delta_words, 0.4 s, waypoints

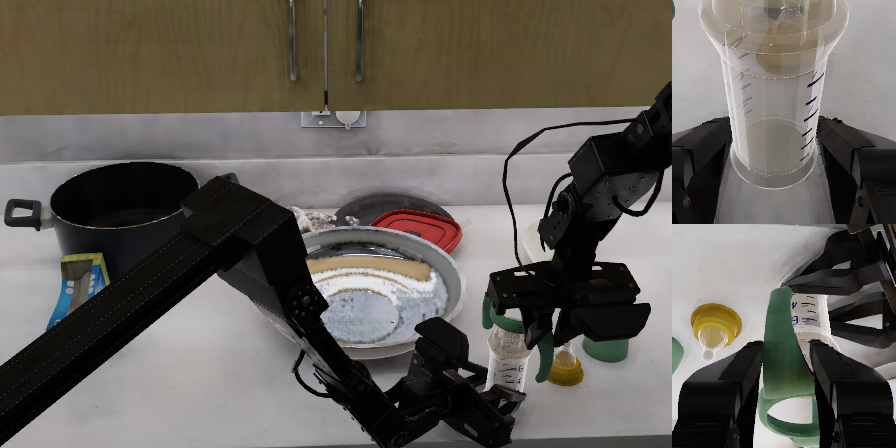R 235 530 664, -2 98 20, -99 1 -12, 24. L 213 647 719, 78 25 58, 60 0 -80, 46. Camera 670, 0 49 87, 100 0 0

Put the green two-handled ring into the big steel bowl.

R left 19 up 55 away 22 tipaway 1 close 24 L right 0 tipaway 0 open 11
